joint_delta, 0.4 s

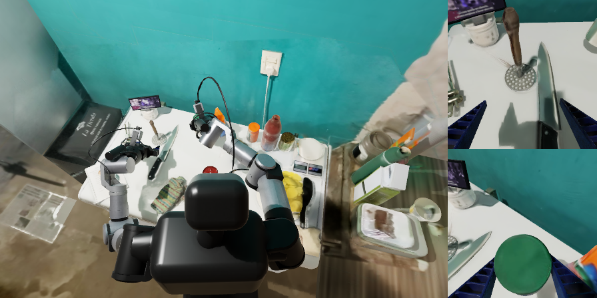R joints -85 -15 54 -51 -36 48 -50, 656 72 138, 76 30 -58, 37 -93 0, 65. L joints -22 31 18 -103 43 72 106, 533 327 101, 77 -21 -60, -27 -96 -1, 103. Camera -122 -38 1167, 50 -1 -87, -2 -100 0

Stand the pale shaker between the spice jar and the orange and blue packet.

R503495500488503502504460
